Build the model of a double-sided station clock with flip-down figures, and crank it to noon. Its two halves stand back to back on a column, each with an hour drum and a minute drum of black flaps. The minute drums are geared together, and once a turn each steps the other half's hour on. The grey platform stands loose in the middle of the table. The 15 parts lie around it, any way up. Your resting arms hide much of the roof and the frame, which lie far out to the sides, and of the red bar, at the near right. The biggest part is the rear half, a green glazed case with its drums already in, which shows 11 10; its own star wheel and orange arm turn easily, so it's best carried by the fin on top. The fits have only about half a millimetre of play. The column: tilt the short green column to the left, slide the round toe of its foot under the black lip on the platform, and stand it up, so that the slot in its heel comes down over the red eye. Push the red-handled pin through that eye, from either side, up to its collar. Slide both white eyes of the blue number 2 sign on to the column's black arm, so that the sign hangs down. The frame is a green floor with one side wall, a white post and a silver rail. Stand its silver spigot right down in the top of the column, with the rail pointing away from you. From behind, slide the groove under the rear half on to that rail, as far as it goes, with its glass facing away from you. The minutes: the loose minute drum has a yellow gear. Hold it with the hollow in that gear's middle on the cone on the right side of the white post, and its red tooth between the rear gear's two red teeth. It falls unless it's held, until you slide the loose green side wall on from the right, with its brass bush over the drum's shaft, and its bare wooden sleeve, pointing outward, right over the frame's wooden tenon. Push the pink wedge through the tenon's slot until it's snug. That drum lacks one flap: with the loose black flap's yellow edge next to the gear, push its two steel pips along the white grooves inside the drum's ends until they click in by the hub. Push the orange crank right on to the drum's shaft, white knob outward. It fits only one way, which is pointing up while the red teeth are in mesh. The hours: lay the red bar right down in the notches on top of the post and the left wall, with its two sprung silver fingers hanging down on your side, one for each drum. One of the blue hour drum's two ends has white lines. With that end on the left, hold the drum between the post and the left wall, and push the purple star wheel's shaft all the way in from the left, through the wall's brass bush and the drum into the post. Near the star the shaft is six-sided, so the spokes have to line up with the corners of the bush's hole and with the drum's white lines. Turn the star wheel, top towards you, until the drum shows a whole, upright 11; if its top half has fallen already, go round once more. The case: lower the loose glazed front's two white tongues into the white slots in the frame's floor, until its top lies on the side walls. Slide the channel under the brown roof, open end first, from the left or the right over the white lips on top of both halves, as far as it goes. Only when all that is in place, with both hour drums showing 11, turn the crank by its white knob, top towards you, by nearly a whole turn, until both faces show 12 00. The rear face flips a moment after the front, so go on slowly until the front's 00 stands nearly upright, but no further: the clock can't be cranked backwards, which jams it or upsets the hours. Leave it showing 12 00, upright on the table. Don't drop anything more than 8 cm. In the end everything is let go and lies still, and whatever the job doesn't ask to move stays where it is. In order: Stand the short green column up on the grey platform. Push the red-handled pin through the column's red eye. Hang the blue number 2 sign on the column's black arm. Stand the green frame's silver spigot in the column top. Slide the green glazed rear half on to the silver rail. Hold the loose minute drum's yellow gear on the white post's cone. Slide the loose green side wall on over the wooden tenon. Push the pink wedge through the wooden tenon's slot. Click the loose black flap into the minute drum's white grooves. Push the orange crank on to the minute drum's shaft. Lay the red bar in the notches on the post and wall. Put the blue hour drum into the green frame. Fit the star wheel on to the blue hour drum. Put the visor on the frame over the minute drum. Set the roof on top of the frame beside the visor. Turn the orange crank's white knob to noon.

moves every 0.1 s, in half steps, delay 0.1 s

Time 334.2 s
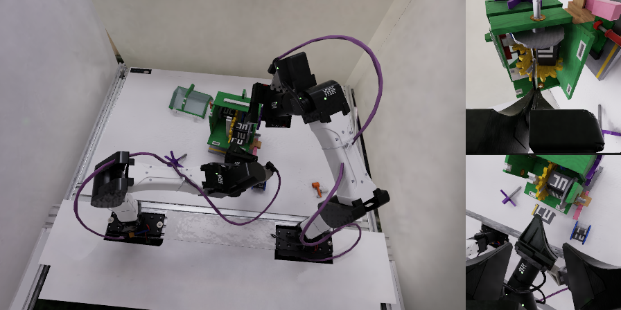C562 R521646357459577550591540512070 L508680358526533591491594468002

hold
R508492518497500514500
R518484534497498526500
R525476549495496538500 L501494503488500504499
R526472558497492544500 L504486508474498508499
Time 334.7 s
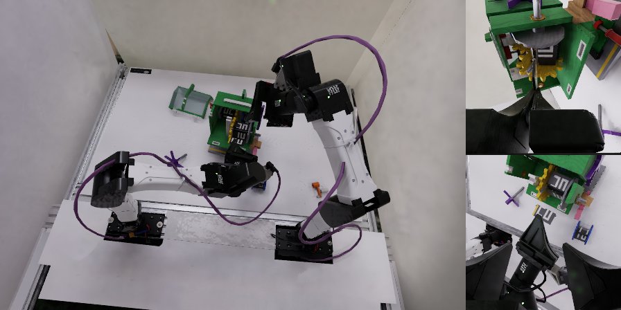C562 R523645359456575550588546510070 L508680358526533591491594468002

R515470559498486546500 L506480513462498512499
R507472558499482549500 L509482512455498513499
R498478542502482537500 L500508500460500516498
R497478537502482535500 L494522494460502522498
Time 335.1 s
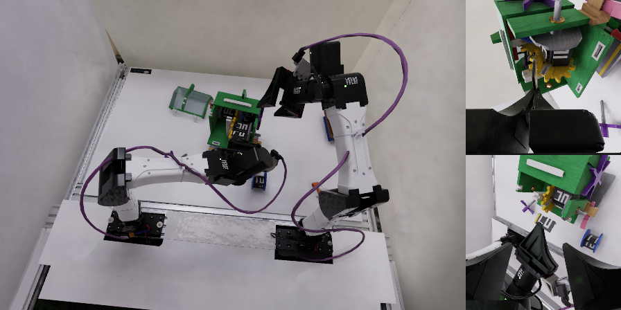C562 R530642368443566549578563506070 L510672362523543587492590458002

R499476533503482533500 L493526491460504522499
R504476537501484532500 L496514494462502518498
R505484534502488524500 L496510494468502512498
R499490521503490516500 L496512494466500511499
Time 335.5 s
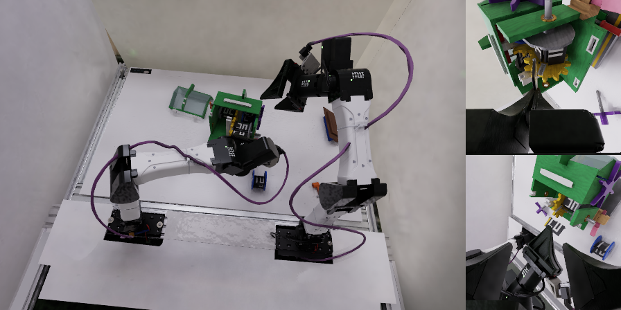C562 R531639372433557547568573508070 L510673363518556581486583446002

R492494510502490511500 L497514497466500513498
R495494507504492508500 L502512501463500514498
R495496507502492507500 L497512501463500514499
R497498508502494505500 L494512498460500516498
